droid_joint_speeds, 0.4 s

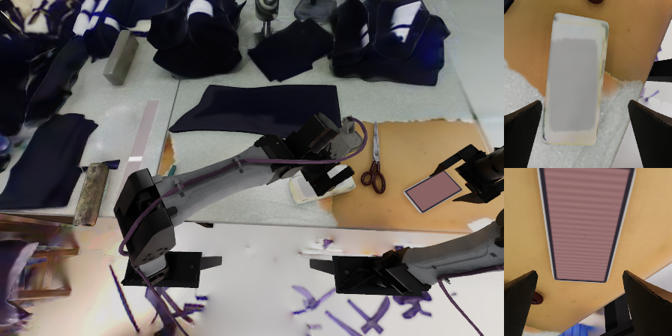R joints -45 108 79 -55 0 14, 246 -539 65, 7 -7 -100, -85 -52 -3, 86. L joints -57 117 95 -24 15 1, 253 -157 139, 15 -71 -69, -92 -36 17, 87. Camera 41 7 695, 38 6 -92, 2 -100 -6

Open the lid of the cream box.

[0.02, -0.07, 0.15, -0.25, -0.05, -0.16, 0.00, -0.01, -0.01, -0.02, 0.03, -0.02, -0.01, 0.00]
